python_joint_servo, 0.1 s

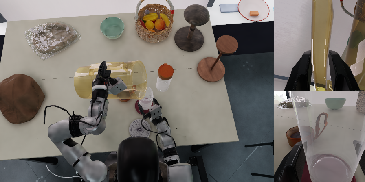R joints -10 -2 7 8 0 -9 18, 345 -37 55, 88 48 -1, 48 -88 -1, 63. L joints -94 63 -41 -40 -39 87 5, 375 110 367, 99 -10 -3, -7 -37 -93, 21. Camera -3 -5 1077, 36 1 -93, -2 -100 -1
right.servo_j([-0.182, -0.035, 0.126, 0.132, 0.007, -0.153, 0.307])
right.gripper.move(0.063)
left.servo_j([-1.643, 1.099, -0.717, -0.698, -0.678, 1.512, 0.084])
left.gripper.move(0.021)

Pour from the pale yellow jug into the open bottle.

right.gripper.move(0.023)
left.servo_j([-1.632, 1.100, -0.707, -0.702, -0.679, 1.508, 0.087])
left.gripper.move(0.000)
